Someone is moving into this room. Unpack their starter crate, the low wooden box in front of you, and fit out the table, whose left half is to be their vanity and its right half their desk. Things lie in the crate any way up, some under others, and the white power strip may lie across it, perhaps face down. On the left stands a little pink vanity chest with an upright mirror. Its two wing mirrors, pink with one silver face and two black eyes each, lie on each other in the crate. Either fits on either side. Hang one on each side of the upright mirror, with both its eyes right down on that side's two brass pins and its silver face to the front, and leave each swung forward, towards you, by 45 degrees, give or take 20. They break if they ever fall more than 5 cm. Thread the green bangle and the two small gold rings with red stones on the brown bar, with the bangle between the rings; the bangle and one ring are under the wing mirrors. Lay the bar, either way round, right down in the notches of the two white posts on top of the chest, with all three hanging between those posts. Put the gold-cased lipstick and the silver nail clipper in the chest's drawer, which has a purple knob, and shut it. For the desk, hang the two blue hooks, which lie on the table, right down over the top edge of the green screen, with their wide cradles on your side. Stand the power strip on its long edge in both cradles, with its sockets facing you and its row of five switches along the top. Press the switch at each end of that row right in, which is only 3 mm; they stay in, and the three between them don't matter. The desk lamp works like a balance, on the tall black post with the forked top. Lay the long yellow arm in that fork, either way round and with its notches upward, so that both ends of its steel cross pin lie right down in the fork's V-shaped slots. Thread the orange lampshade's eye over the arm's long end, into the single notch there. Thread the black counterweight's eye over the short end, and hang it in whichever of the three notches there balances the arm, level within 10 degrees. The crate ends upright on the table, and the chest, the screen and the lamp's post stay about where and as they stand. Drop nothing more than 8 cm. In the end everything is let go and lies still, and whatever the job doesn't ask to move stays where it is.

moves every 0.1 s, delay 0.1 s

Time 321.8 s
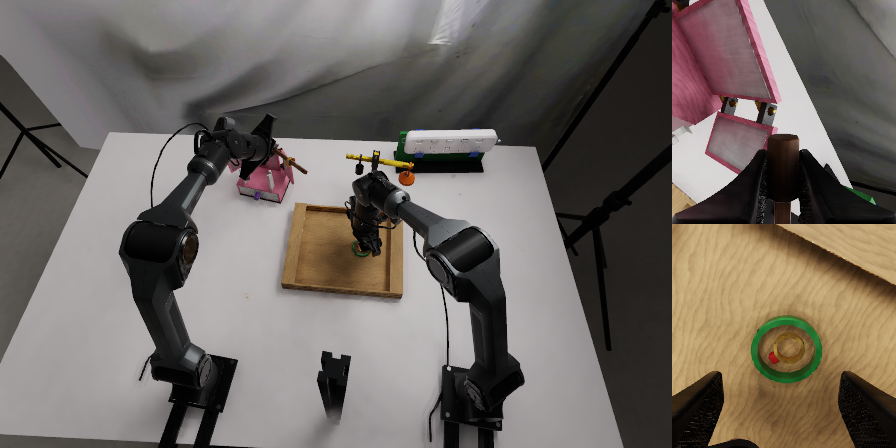C559 R520718368497600504532505405068 L463681414529571564547431555017

R503522500497497499500
R502521501497497499500
R501516501
R499513501
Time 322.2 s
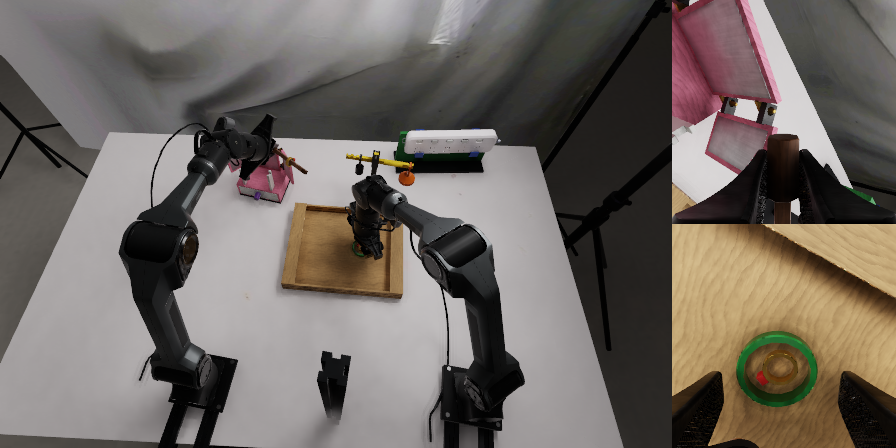C559 R522724367500600499535499406068 L463681414529571564547431555017

R498510502
R498510502
R498511500
R499512500
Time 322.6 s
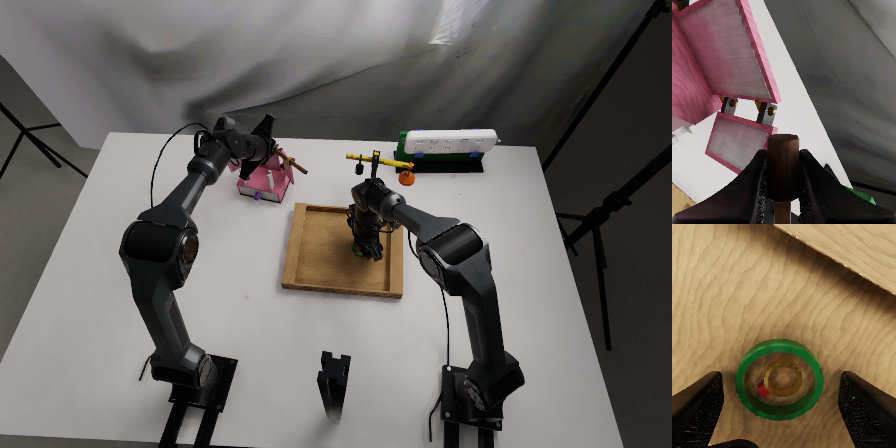C559 R522727367500600499536500407068 L463681414529571564547431555017

R499511500
R499508499
R499505499
R499503499
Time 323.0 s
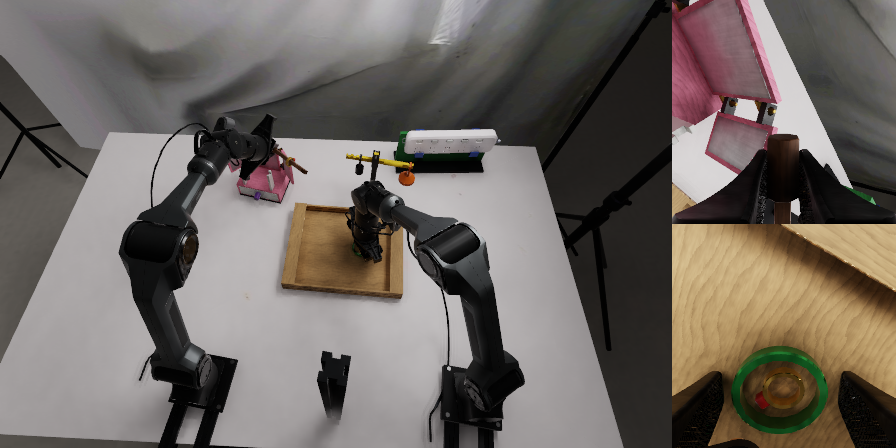C559 R522729367500600499536500407068 L463681414529571564547431555017

R499502499
R499502499
R499502500
hold
